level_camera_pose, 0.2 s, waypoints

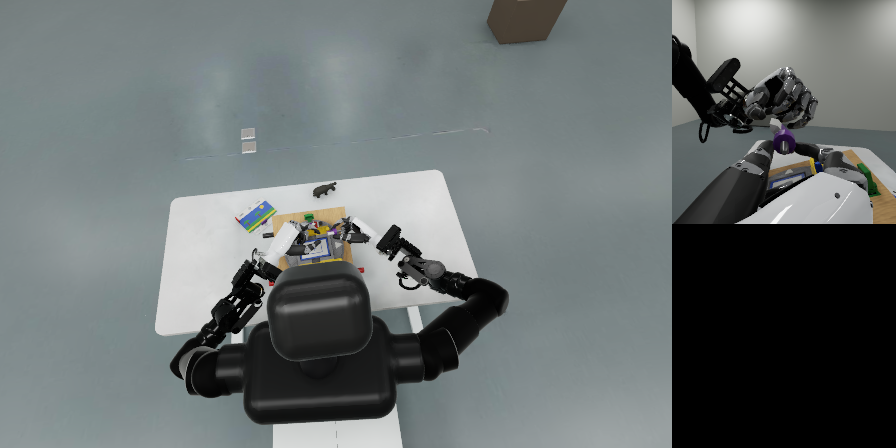R -22 932 492, -96 -19 -22, -22 -4 97, 16, tips -3 145 196, -3 166 211, -20 118 166, -41 123 160, -62 131 156. L -61 904 465, 98 15 16, -3 -64 77, 16, tips 13 122 200, 15 160 215, 27 115 170, 49 119 164, 70 124 158. Camera 1151, -1 87 49, 100 1 0
R495733373404481478478496597016t500500500i500500500m500500500r500500500l500500500 L485726366598515516497436577016t500500500i500500500m500500500r500500500l500500500

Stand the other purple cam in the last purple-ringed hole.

R495733373404481478478496597000 L486727367598515516497436577015
